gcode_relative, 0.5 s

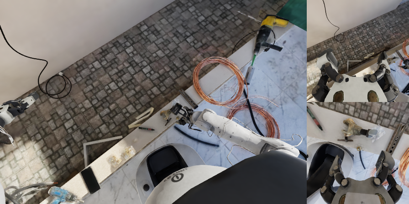R 321 -227 110, 41 23 -88, 49 -87 0, 108. L 562 351 637, 78 -21 -59, -26 -97 1, 120. Camera 229 21 1099, 25 -13 -96, -45 -90 0

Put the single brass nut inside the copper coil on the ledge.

T1 G91 G1 X1.0 Y-1.1 Z-50.7 A0.0 B-0.1 C-0.1 S43.6
